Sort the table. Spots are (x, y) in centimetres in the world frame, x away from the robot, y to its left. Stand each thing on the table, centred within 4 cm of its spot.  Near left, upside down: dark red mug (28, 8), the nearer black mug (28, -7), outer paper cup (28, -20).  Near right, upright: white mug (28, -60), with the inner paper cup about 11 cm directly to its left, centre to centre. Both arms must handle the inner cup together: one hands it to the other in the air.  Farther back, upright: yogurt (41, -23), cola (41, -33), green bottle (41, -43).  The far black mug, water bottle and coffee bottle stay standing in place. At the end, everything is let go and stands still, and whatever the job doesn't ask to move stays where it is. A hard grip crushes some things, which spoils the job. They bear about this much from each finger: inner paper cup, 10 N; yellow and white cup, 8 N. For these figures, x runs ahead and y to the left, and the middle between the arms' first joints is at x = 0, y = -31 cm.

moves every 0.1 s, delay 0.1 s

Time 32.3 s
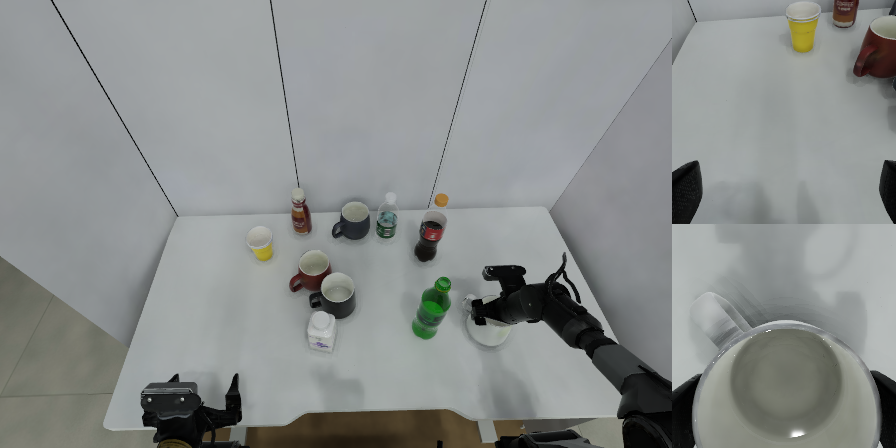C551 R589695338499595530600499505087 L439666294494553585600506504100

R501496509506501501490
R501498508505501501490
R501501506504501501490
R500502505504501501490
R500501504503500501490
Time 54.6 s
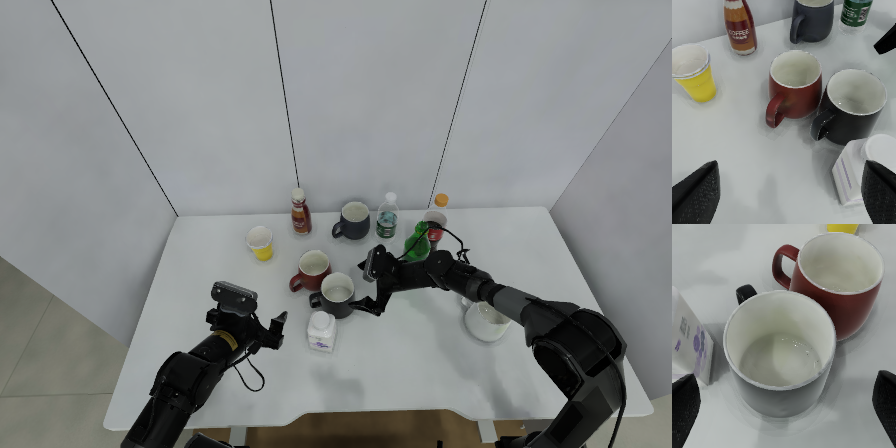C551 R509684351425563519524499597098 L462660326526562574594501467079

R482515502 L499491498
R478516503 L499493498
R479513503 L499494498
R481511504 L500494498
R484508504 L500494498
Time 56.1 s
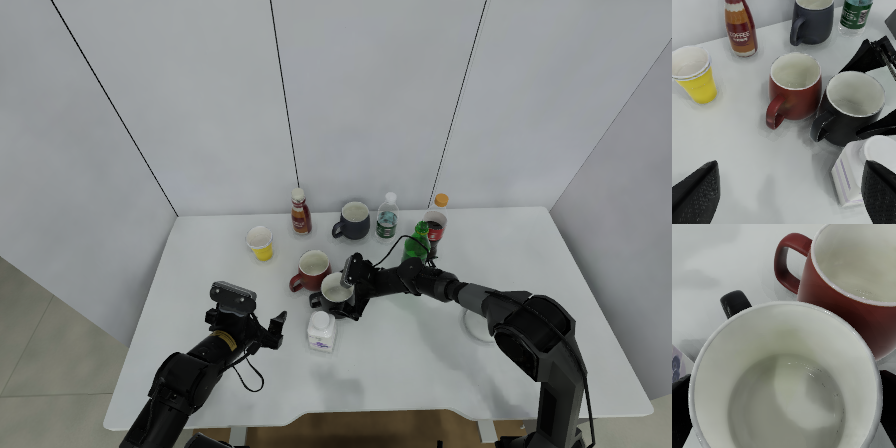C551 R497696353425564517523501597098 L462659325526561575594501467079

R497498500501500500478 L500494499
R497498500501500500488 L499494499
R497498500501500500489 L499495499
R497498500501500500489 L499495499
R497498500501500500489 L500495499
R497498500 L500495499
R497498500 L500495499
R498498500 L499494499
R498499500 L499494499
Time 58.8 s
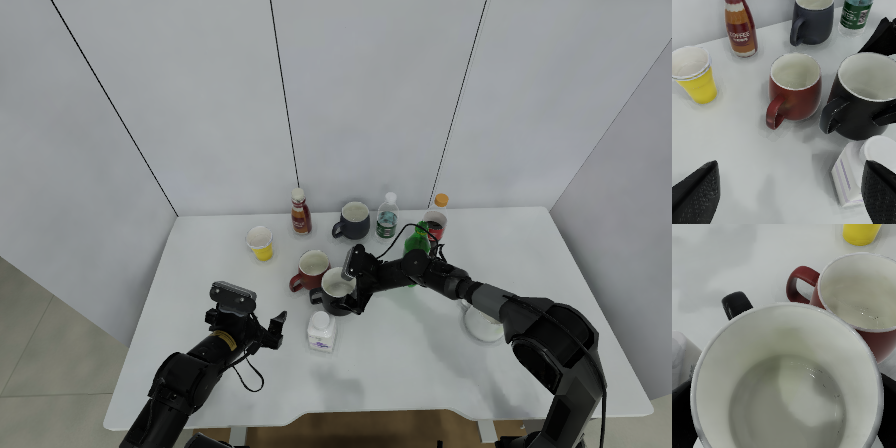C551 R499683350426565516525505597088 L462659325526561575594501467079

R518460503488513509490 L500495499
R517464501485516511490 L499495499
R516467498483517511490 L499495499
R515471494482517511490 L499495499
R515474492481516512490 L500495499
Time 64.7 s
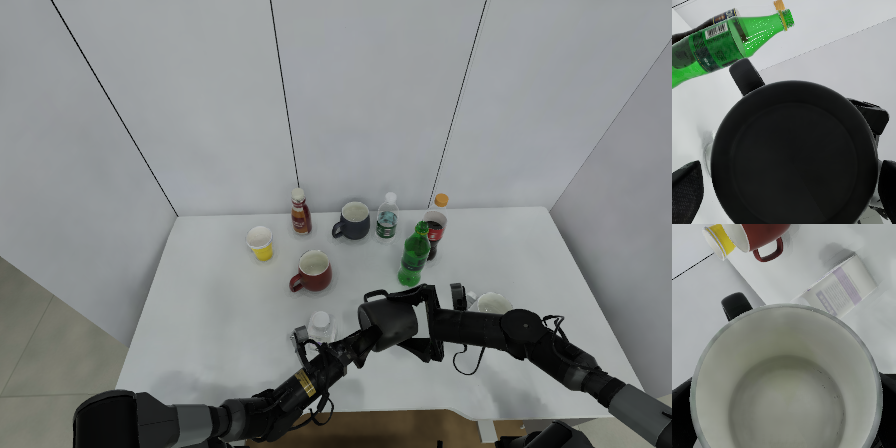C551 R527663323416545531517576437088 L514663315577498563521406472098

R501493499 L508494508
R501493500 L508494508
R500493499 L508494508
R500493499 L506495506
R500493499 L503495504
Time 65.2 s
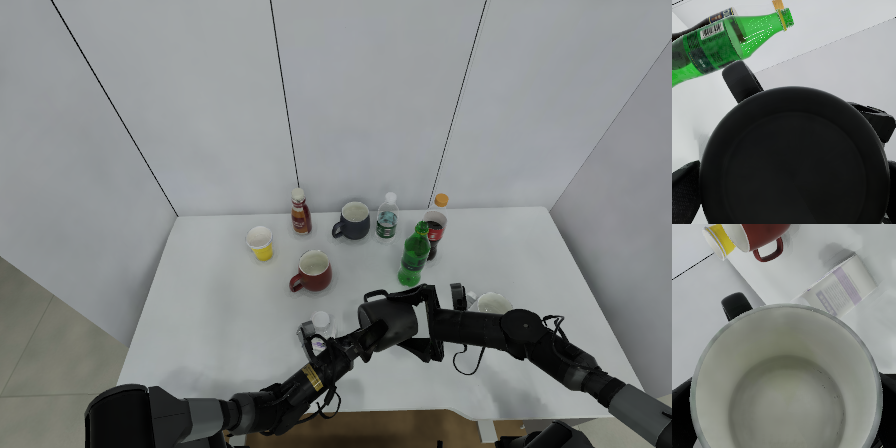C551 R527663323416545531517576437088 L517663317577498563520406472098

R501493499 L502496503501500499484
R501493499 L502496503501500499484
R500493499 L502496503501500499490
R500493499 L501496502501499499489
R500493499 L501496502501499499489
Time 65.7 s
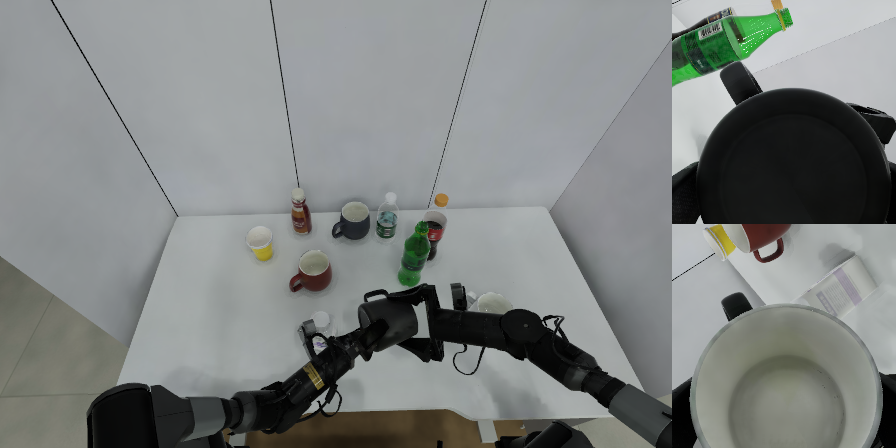C551 R527663323416545531517576437088 L517663318578498563520406472094

R500493499 L501496502
R500493499 L501496503
R500493499 L501496503
R500494499 L501496503
R500494498 L501496503
R500495498 L501497503
R500495498 L501497503
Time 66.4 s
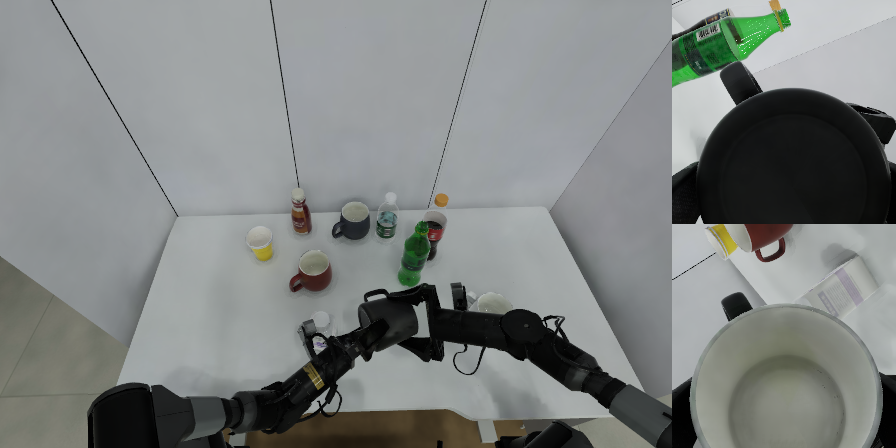C551 R527663323416544532517576438088 L518663318577497563520406471094

R499495498 L500497503
R499496498 L500497503
R499496498 L501497503
R499495499 L501497503
R500495499 L500497503
R499495498 L501497503
R499495498 L501497503
R499496498 L501497503
R500496499499500502514 L500497503
R500496499499500502512 L500497503
R499496499499500502508 L501497503
L500495503
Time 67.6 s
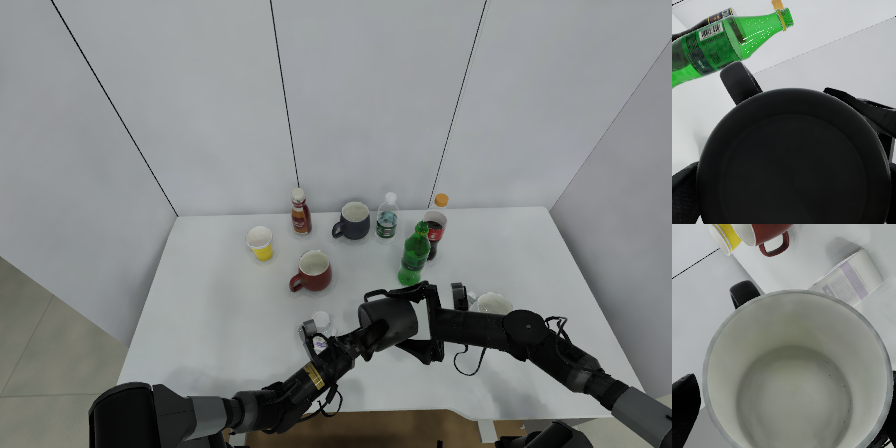C551 R527661322415542531515577438098 L518663318577498563521406472094

L500495503
L500495503
L501495502
L501495502
R508497498 L501495502
R516493495 L501494502
R527489490 L494495497
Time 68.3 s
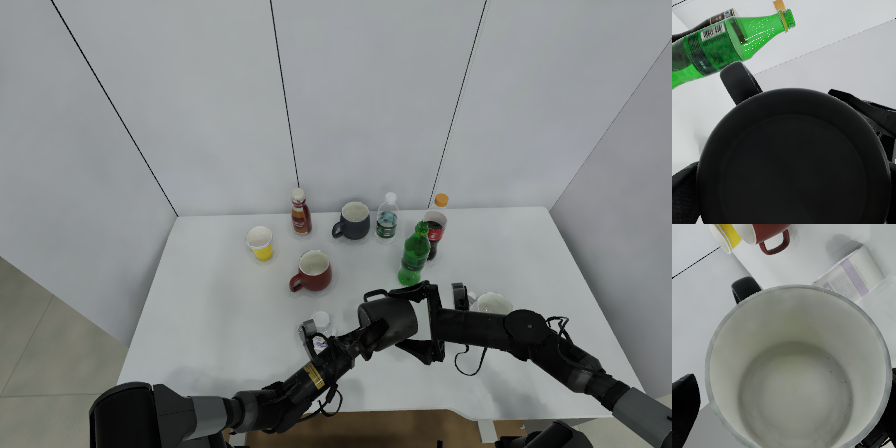C551 R527660322415542531514576437099 L518663318577498564520406472094

R535487487501500497500 L488495492
R528492489501500497500 L488495492
R524501489506498491500 L483488492502499501490
R522507488510495486500 L477480493504499503490
R521511489514494483500 L476475498504499508490
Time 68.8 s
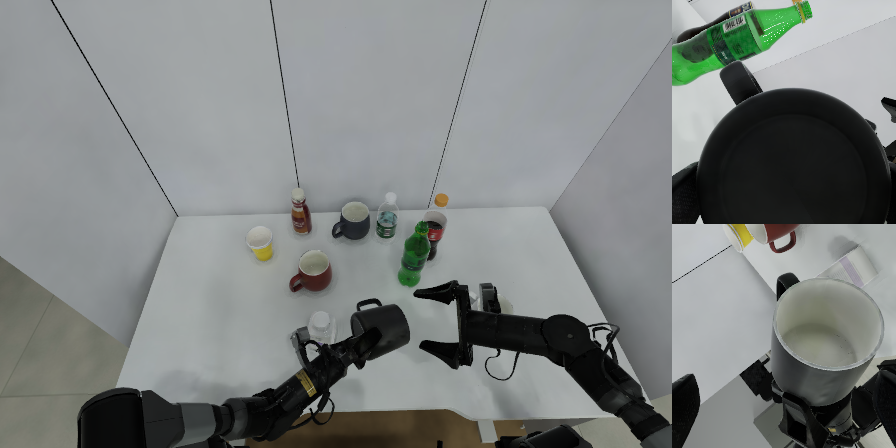C551 R538654318415542533515579440099 L513667315578504563526407474094

R519514491515493481500 L478475504504499513490
R516516493516492481500 L480474510504498517490
R515516495516492481500 L482470513505499518490
R515515495517492481500 L481466514506499518490
R516515495517492481500 L479464515506499519490
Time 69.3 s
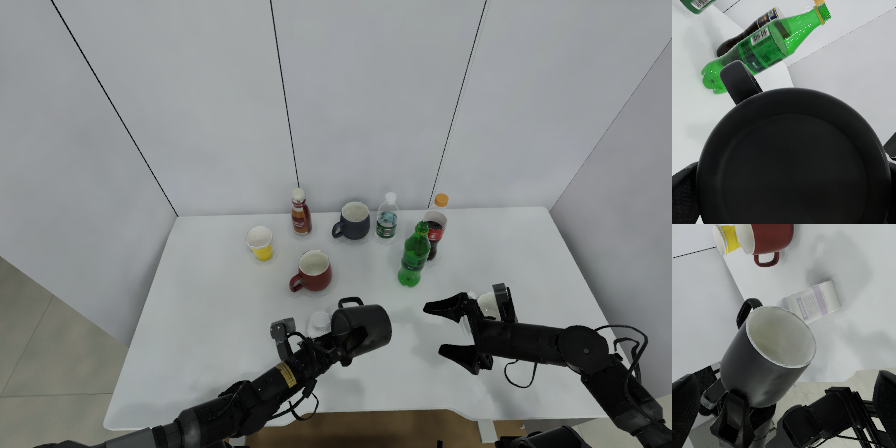C551 R544656314422552535537584460099 L504664316574524563548416475094

R515515495516492481500 L478464514507501520490
R515516496516492481500 L476464514506501521490
R514516496514493483500 L473465513506502521490
R513515498513494484500 L471465512506502521490
R512514499511495487500 L469468509506503521490
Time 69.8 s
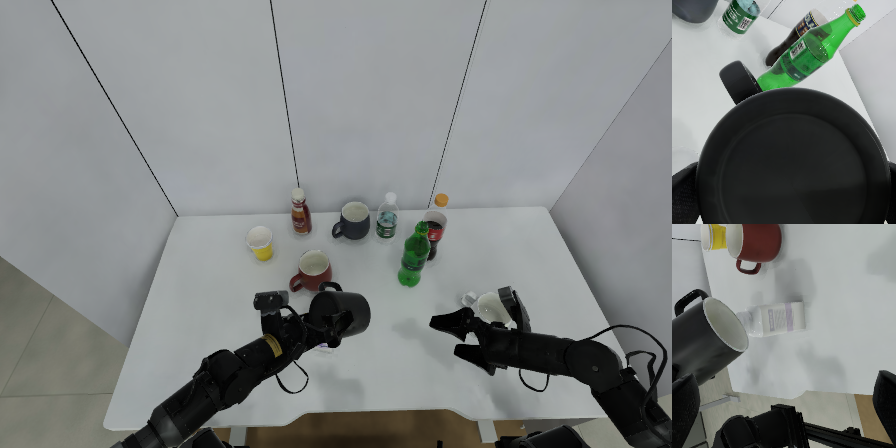C551 R549658312429559539557580482099 L494658321563548561573437474094

R511514500509496488500 L468471507504503520490
R508512501506497491500 L466479506503504521490
R505510502504499494500 L465485505501504522490
R504509502502499496500 L465494505498505522490
R503509502501500497500 L465499504497505522490
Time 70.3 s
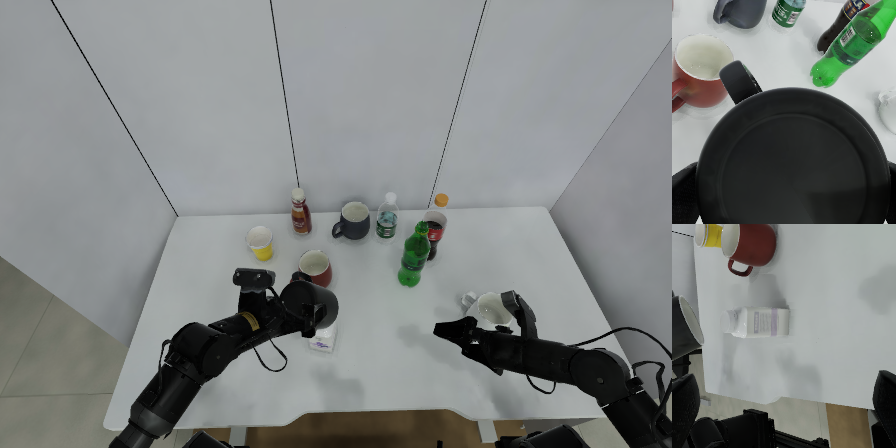C551 R551659311433561542564576492099 L480654324547567557588463471094

R503509502501500497500 L465506506495507521490
R503509502500500497500 L466511507495507520490
R503509502500500497500 L471517510495508518490
R503509502500500497500 L477522512495508515490
R503509502500500497500 L481521513496507513490
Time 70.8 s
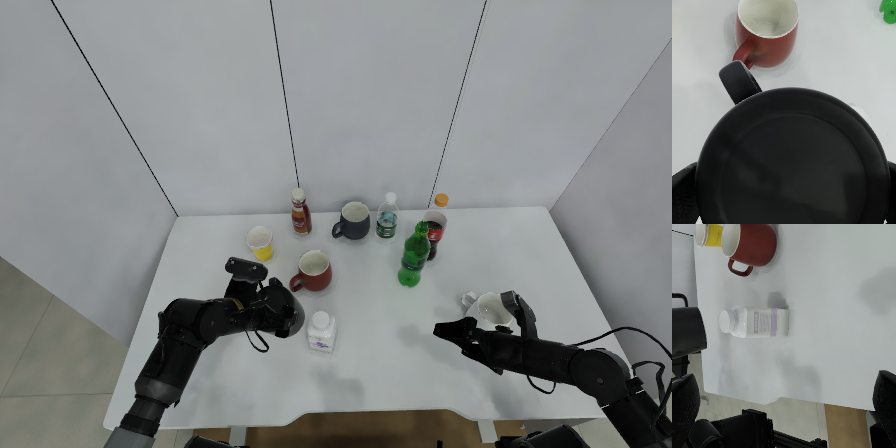C551 R551659311433561542564576493099 L465662326529585544593486466094

R503509502500500497500 L484525514496507511490
R503509502501500497500 L486529513496506510490
R503509502 L486532514496506509490
R502508502 L491520513499504506490
R502507502 L492520513500504504490
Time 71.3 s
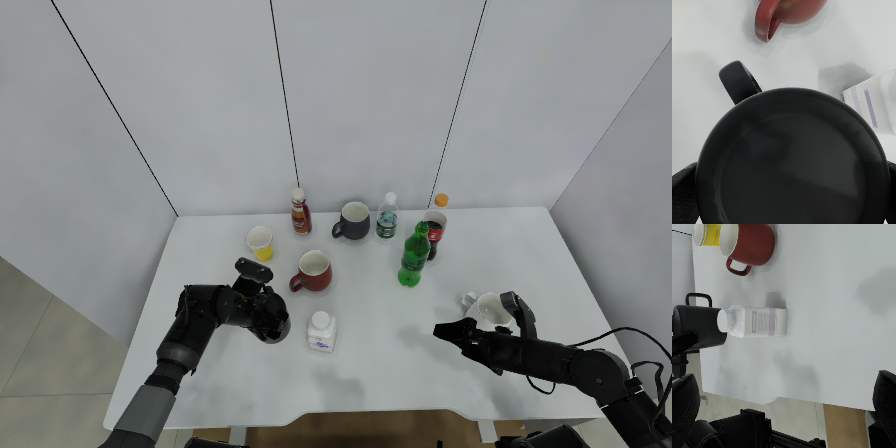C551 R551660311433561542565576493099 L459677329518593531591497458094

R503506502 L493522512501503504490
R502506501 L494523511501503503490
R502506501 L497521509502502502490
R502506501 L499516507503501500490
R502506502 L500512507504500500490
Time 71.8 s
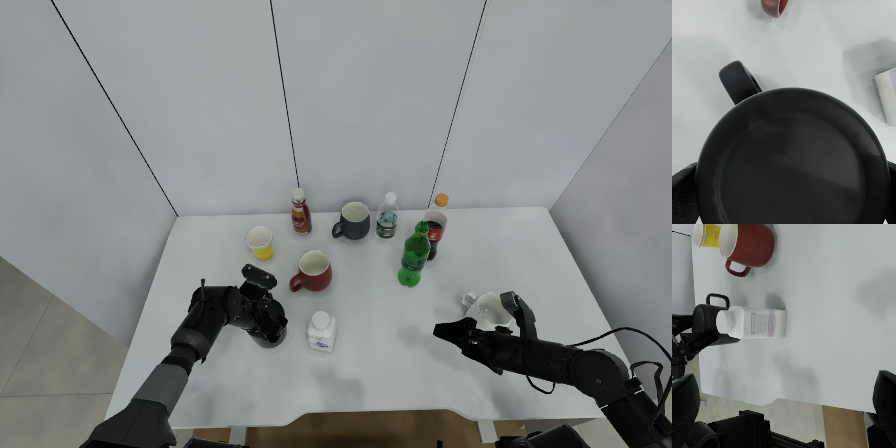C551 R552660311433561543565576493099 L456688331514595527589500454094

R502506502 L500507506503500499490
R502506501 L501504506503500499490
R502506501 L501503506503500499490
R502506502 L502503506503499498490
R502506502 L502501506503499498490
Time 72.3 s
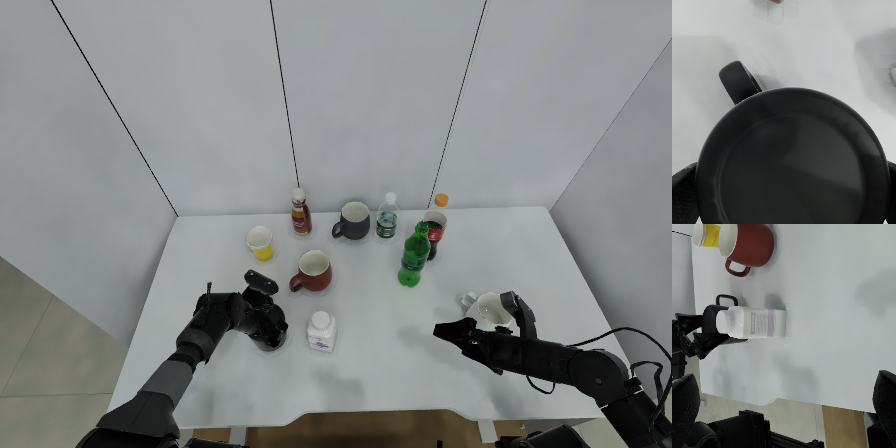C551 R552660311433561543565576493099 L455694331513595528589501454094

R502506501 L502501505503499498490
R502505502 L502504503
R502505502 L502505502
R502505502 L502504502
R502505502 L501504500
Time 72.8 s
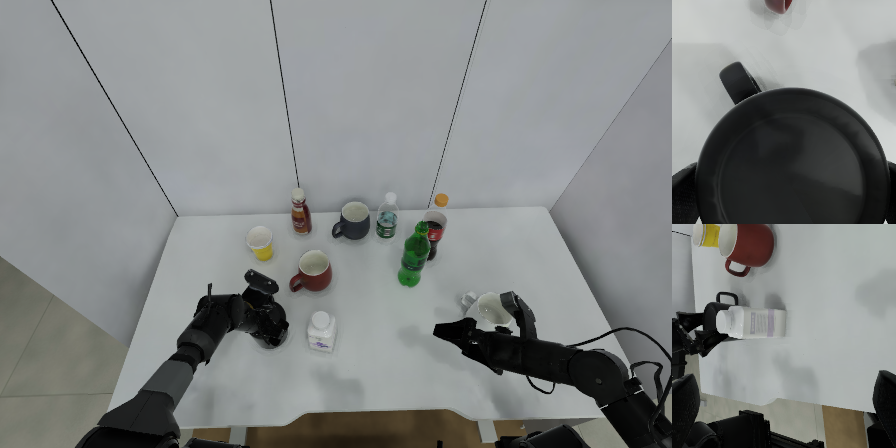C551 R552660311433561543565576493099 L456694333514594531589502454094

R502505502 L501504499
R502505501 L501504499
R501504501 L501504499
R501503500 L500504499
L500504499
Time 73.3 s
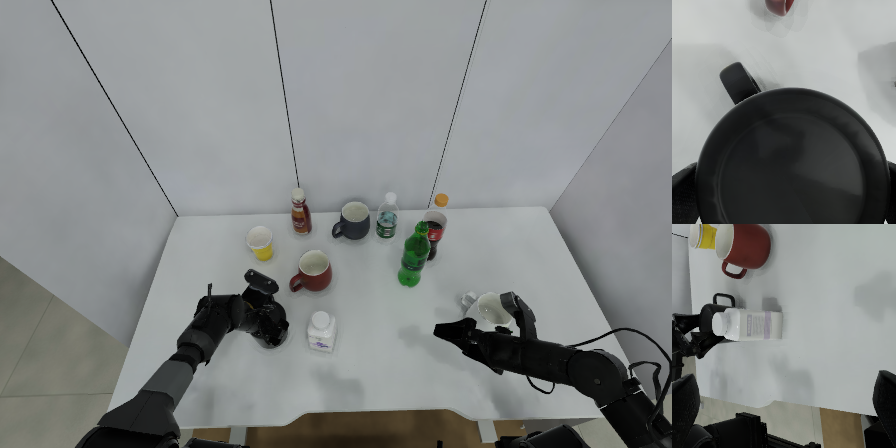C551 R552661311434562543566575493099 L456694333514594531589502454094

L501505499
L501504499
L501504499
L500504499
L500504499
L501504499
R496499505501497498500 L501504499499500499514
R493497509502495497500 L501504499499500499506
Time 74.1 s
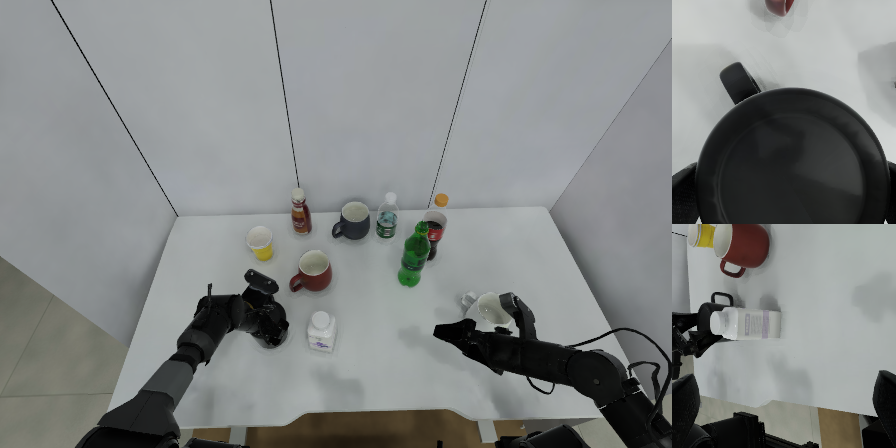C551 R552661311434562543566574494099 L456694333514594531589502454094

R487495517504490495500 L501504499499500499505
R483492522506487493500 L501502499
R478491528508483492500 L499493496
R474490531509482491500 L498485494
R471492533510480490500 L497475490
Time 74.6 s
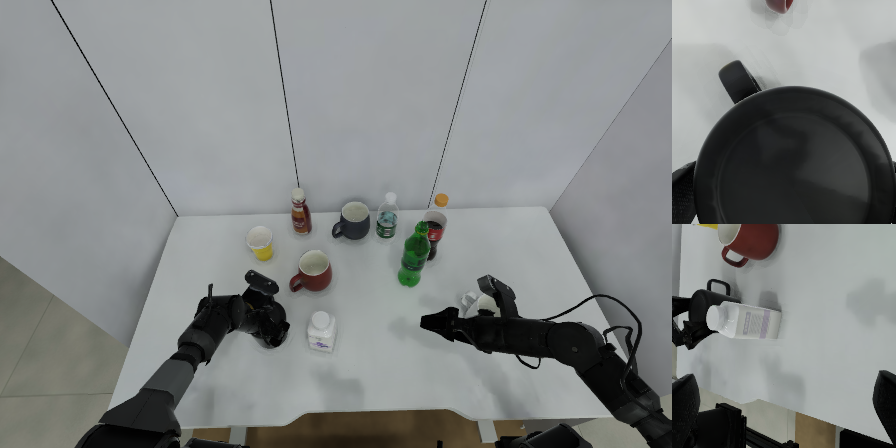C551 R546660318434566536573568509099 L455695333514594531589502454099

R470493534510480491500 L496465488
R470496534511479491500 L496463488
R470500534510479490500 L496466488
R469500531511479491500 L497477491
R469502530511479491500 L498486494
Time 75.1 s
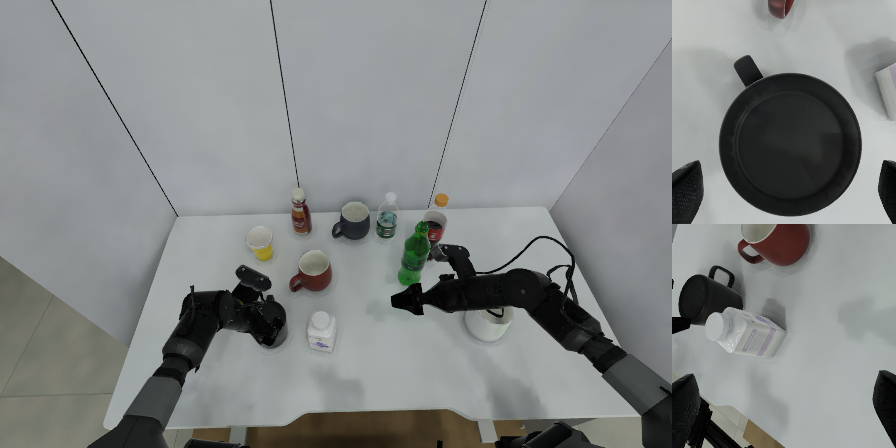C551 R534660333434571527574555538099 L454684330515594531589501454099

R468505529511479491500 L499492496
R467506529511479491500 L500494497
R478505518508485494500 L500494498
R478506517508486495500 L500494498
R474508520509484495500 L500494498
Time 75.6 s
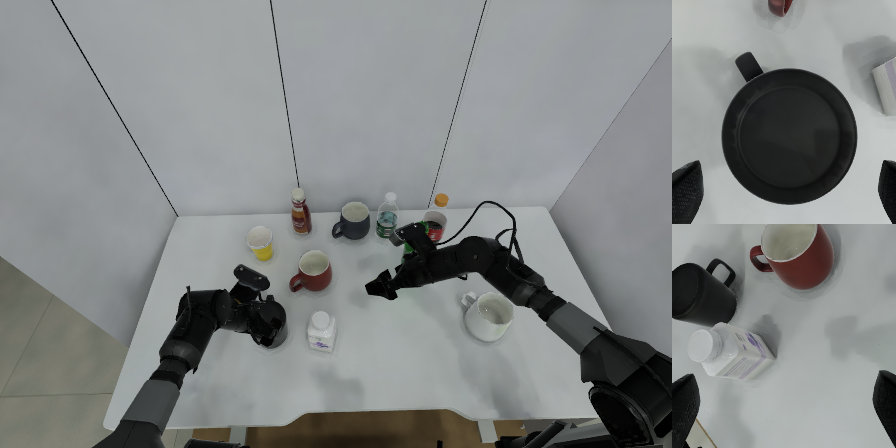C551 R522663344436574521567540563099 L454683329515594530589501454099

R478506517507487496500 L500494498
R477509518508486495500 L500494498
R474511520509485495500 L500494498
R476510518508487496500 L500496499
R476513519509486497500 L500498499
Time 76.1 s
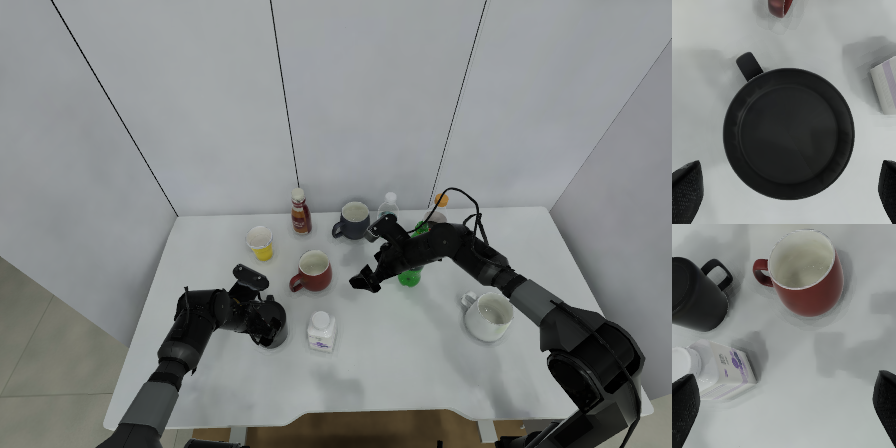C551 R512667352437576518555527579099 L454682329515594530589501454099

R474514522510485497500
R476512520509486497500
R475514520509486497500
R476514519509486498500
R478513517508487498500
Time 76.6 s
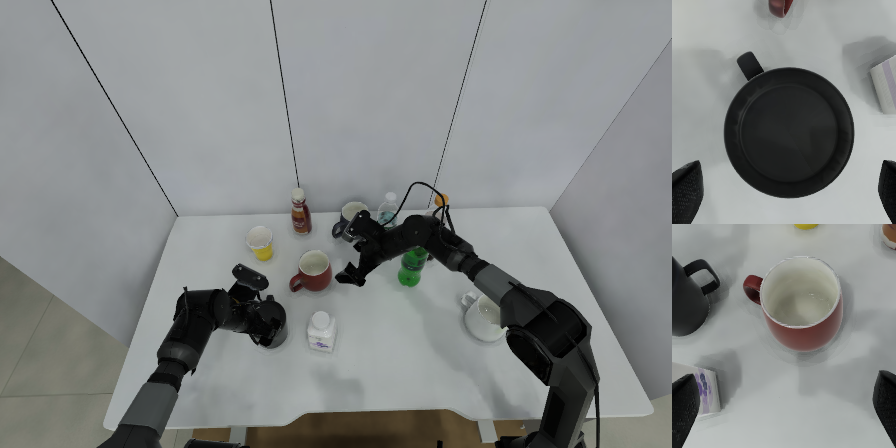C551 R503673361437576516540514591099 L454682328515594530589501454099

R480512515507489498500
R483509512506491499500
R485507509505492499500
R488506507504493499500
R491503504503495500500
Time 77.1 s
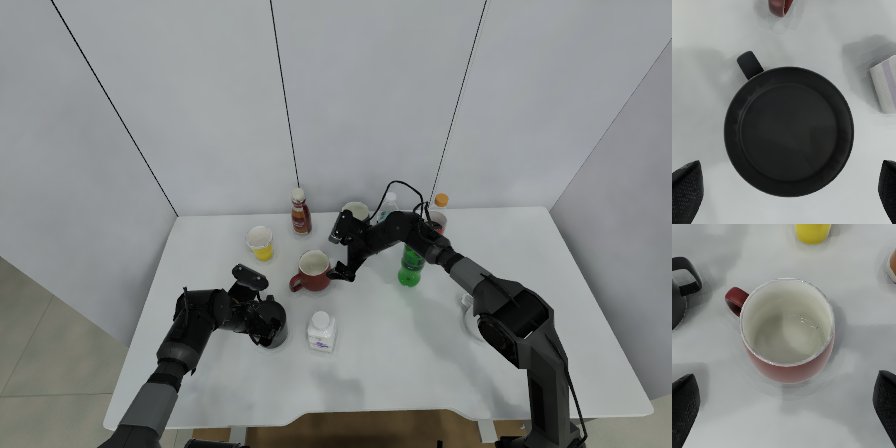C551 R496679367437576515528505596099 L453682328515594530589501454099

R493503503502496500500
R493502503502496500500
R492501503502496500500
R492502503502496500500
R492503502502496500500
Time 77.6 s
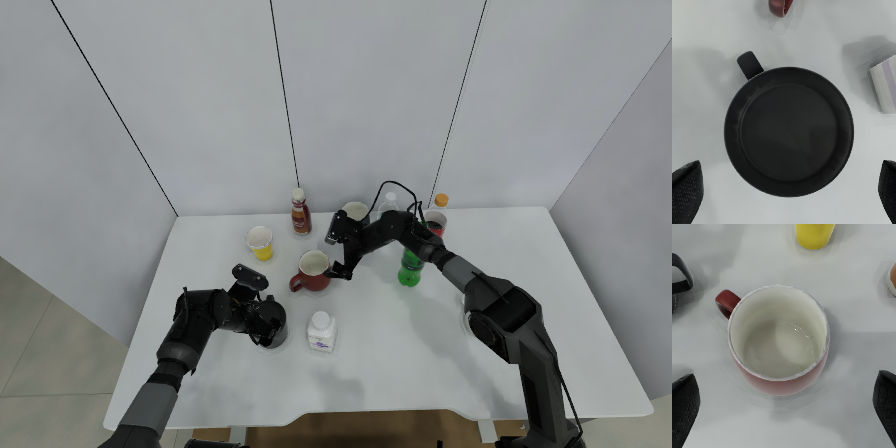C551 R494681370436576515523501597099 L453681328515594530589501454099

R493502501501497500500
R495500499
R496498498
R497497498
R497497498
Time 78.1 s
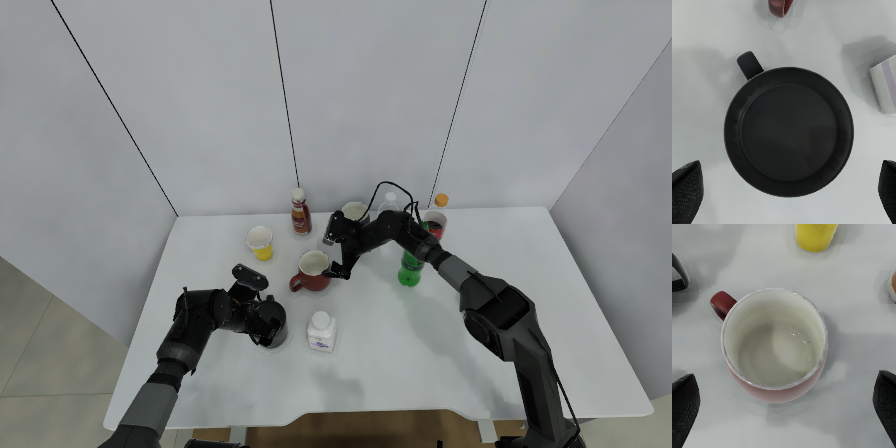C551 R493682371436576514521499598099 L454681328515594530589501454099

R497498498
R497499497
R497498497
R498498497
R498498498
R498498498
R498498498
R498498498
R498498498
R498499498
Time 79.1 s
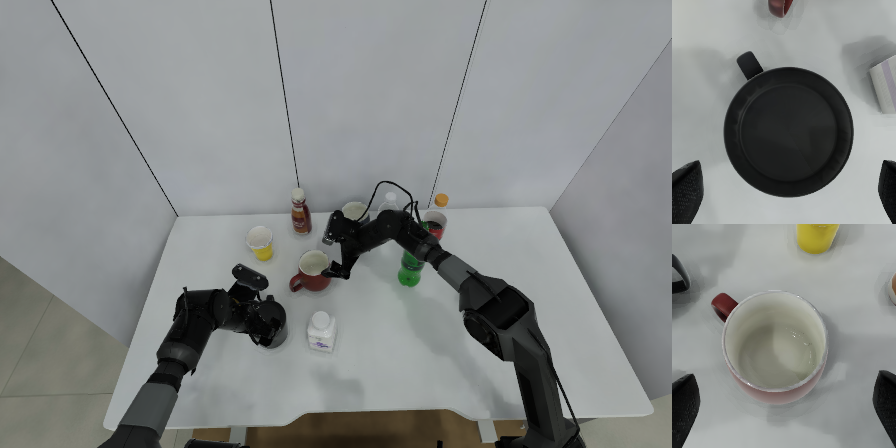C551 R492682371436575514520499598099 L454681328515594530589501454099

R499499498
R499500499
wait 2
R495506499
R490512498
R484518500
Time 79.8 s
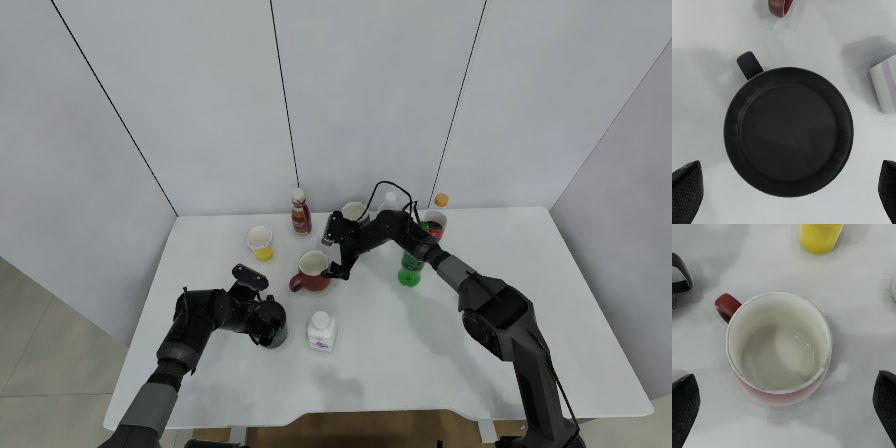C551 R491683370436576513519499598099 L454681328515594530589501454099

R481521502
R483518504
R485514505
R488510506
R490508505
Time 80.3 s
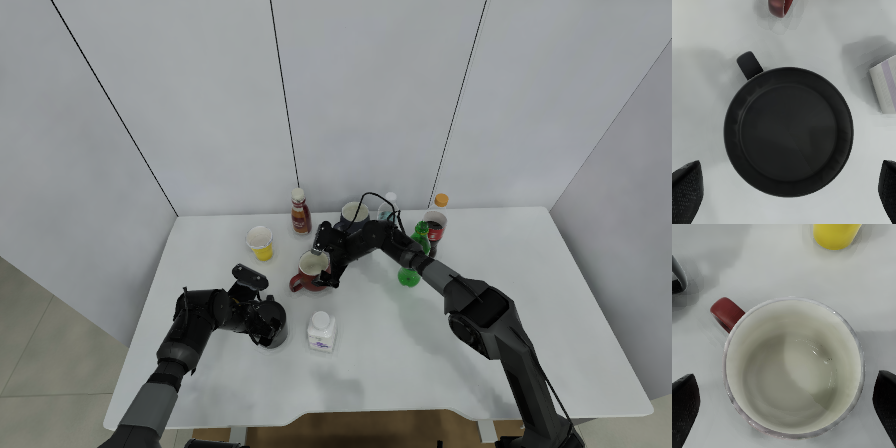C551 R485691369436576512518500598099 L454681328515594530589501454099

R492506505
R493505505
R493504505
R494504505
R494505504
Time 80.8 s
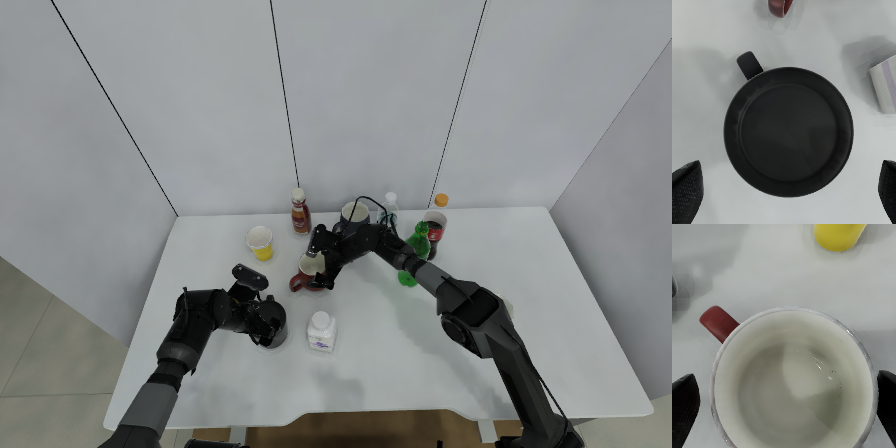C551 R482695370436576512518500598099 L454681328515594530589501454099

R495503504
R497501503
R498499503
R499498503502502501477
R499498503502502501477
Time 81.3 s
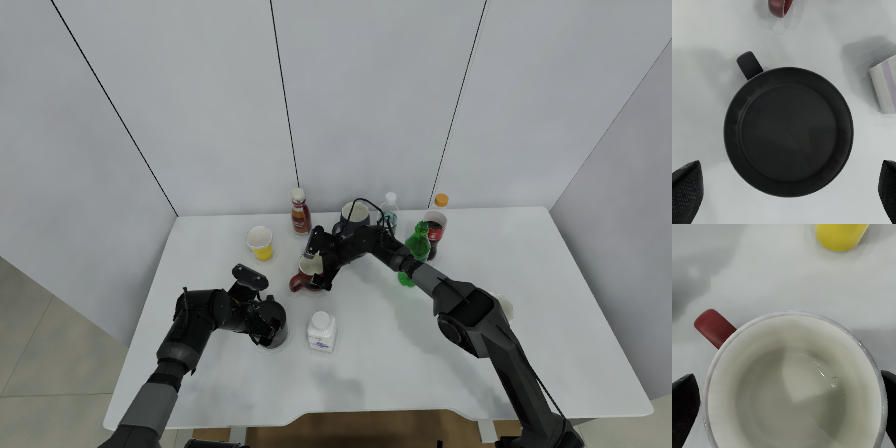C551 R481696371436576512519500598094 L454681328515594530589501454099

R499498502501501500488
R500499502501501500489
R500498502501501500489
R500498502
R500499502
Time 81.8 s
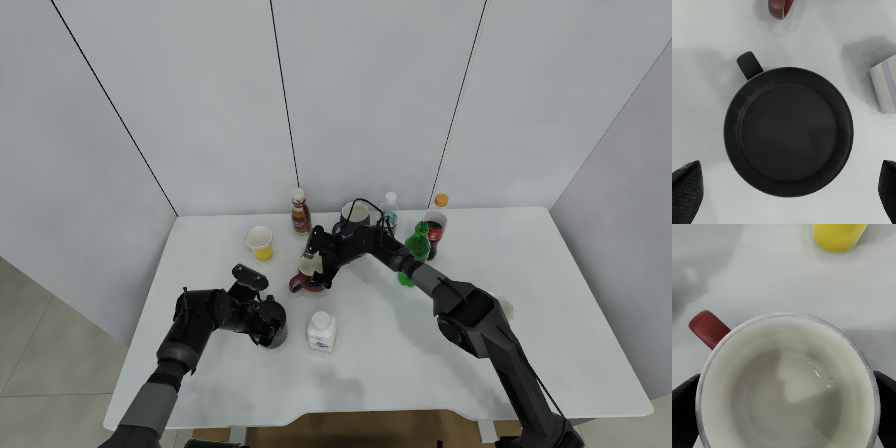C551 R481696371436576513519500598089 L454681328515594530589501454099

R500499502
R500498502
R500499502
R500499502
R500498502
R500498502
R500498502
R500499502
R500499502
R500499502
R500498502
R500491502
R500483501
R500469501
R500455500
R499456501501501503490
R501451497498505506490
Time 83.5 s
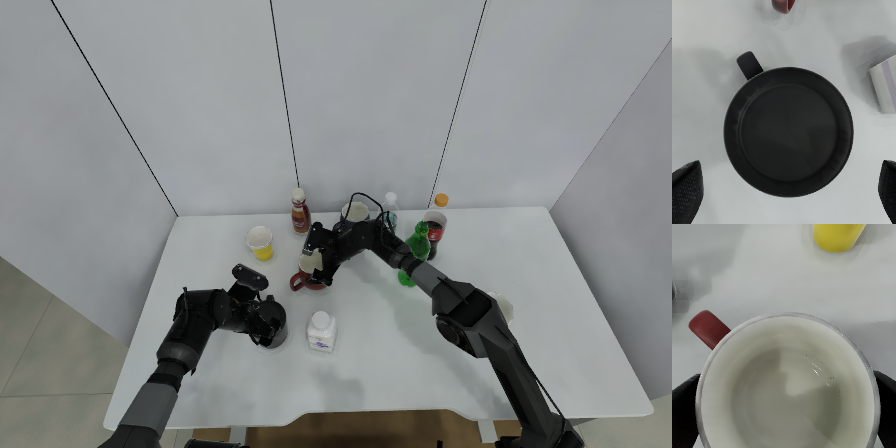C551 R481692371439578512519500598089 L454681328515594530589501454099

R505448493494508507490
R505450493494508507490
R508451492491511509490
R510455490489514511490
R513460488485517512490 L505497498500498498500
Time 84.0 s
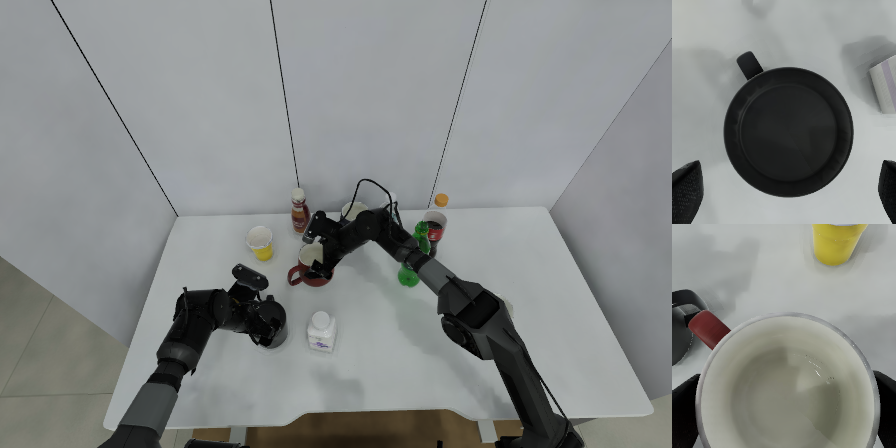C551 R483681367438578509527511596089 L454681328515594530589501454099

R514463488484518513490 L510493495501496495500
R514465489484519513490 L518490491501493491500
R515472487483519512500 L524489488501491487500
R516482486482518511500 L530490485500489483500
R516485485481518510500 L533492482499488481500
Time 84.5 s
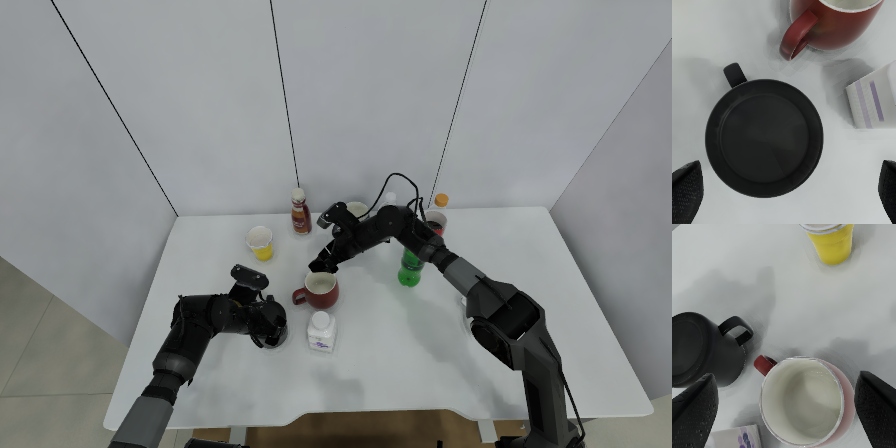C551 R489669361430571508546535582077 L459677326522591535592493461099

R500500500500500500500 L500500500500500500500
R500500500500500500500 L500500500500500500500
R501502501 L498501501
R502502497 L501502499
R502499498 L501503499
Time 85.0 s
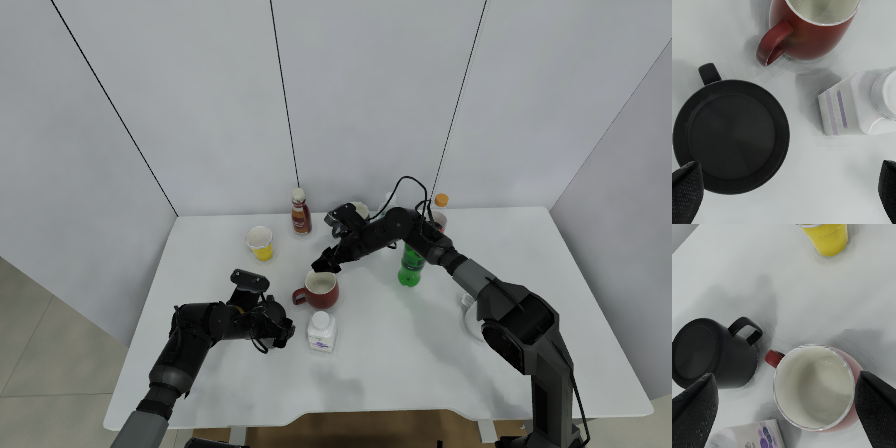C551 R490668360429570508550542576077 L463675324527589536593486465099

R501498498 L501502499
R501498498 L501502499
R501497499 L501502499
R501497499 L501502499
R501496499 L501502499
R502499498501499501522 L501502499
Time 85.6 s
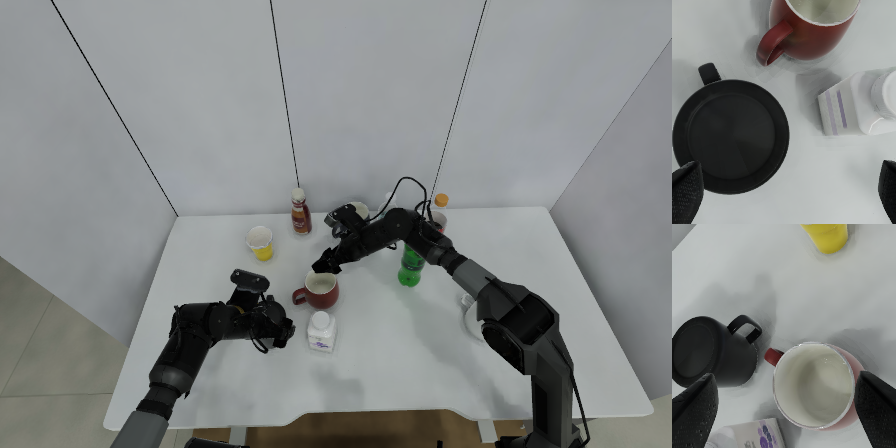C551 R491669360429570508550542575077 L463675324527589536593486465099

R504502498504497501522 L501502499
R506507498507493502512 L500502499
R507509498510491502500 L500502499
R509512498513489502500 L500502499
R511514499515488502500 L500502499
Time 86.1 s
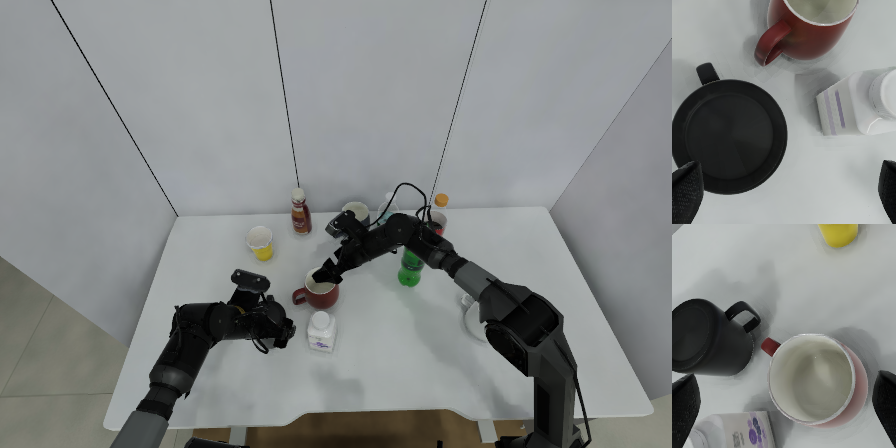C551 R492673358429570506543537583098 L463675324527589536593486465099

R512516500517487502500 L500502499
R513516500517487502500 L499502500
R509509500512492502500 L499502500
R509507501511493502500 L499502500
R509507501511493502500 L499502500
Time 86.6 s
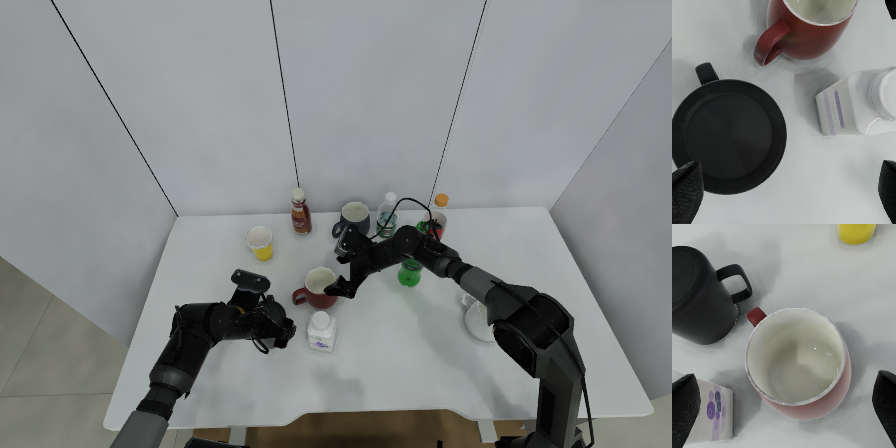C551 R495681356427568506526520594098 L463675324527589536593486465099

R509507501510493502500 L499502499
R508507501509494502500 L499502499
R507505501508495502500
R506504502507496502500
R506502502505497502500
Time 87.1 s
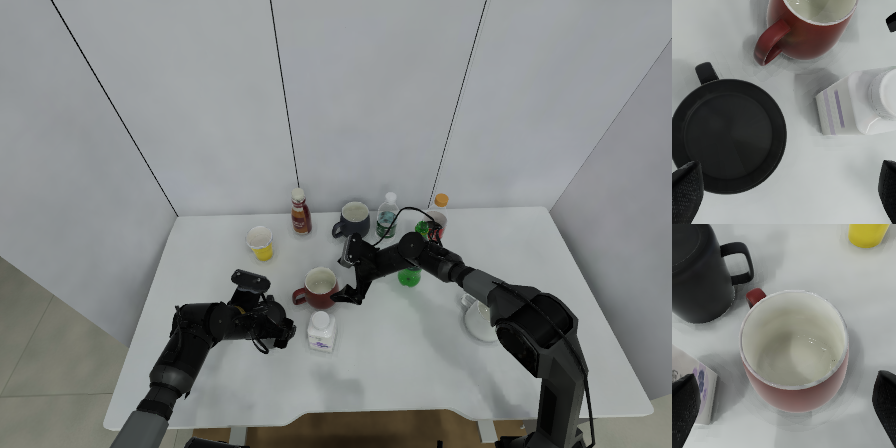C551 R497685355425566507516508598098 L463676324527589536593486465099

R505503503505497502500
R504505503505497502500
R504505503504498502500
R503504502
R503504502
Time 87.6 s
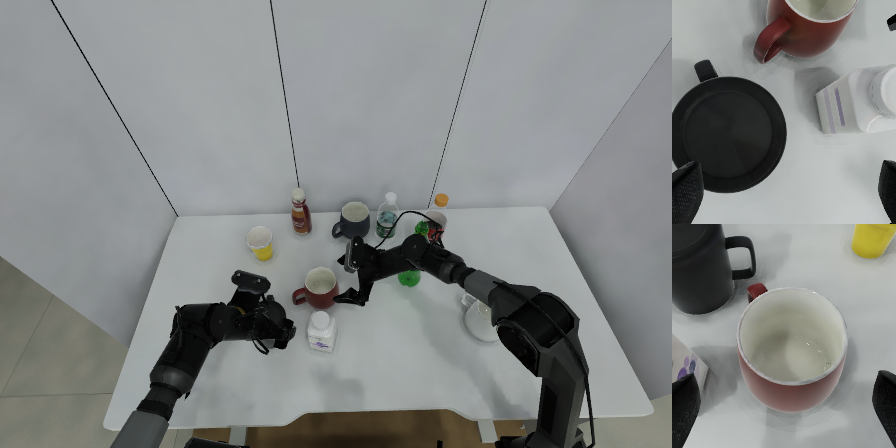C551 R498686356423564507510501600098 L463676324527589535593485466099

R503503502
R504504502
R504504502
R504504502
R503504501
R503504501
R503504501
R503503501
R503503501
R503503501
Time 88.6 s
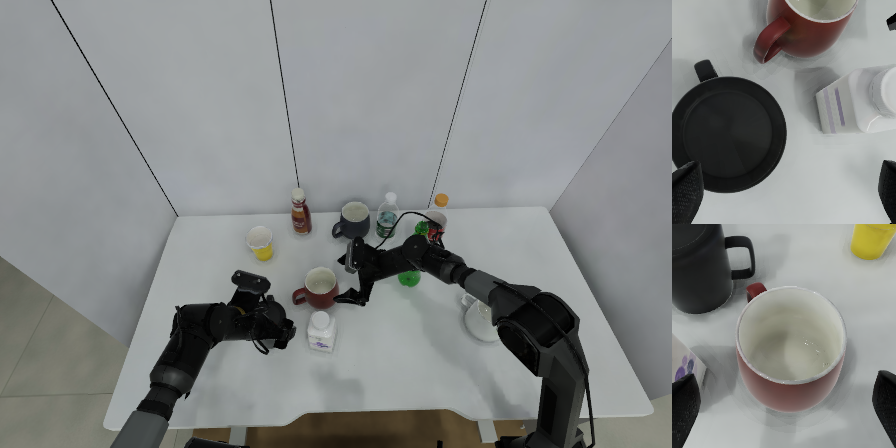C551 R498686356423563507510500600098 L463676324527589535593485466099

R503503501
R502502501
R502502501
R502502502
R502502501
R502502501
R502502501
R502502501
R502502501
R502501501
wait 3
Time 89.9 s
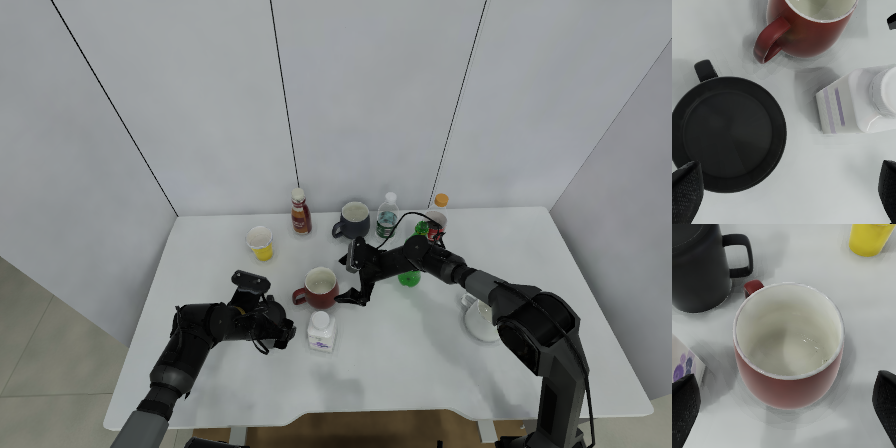C551 R499686356423563508511501599098 L463676324527589535593485466099

hold
R495506502501500499500
R490511504
R482517505502501499500
R477517504
R476513503
R478509502
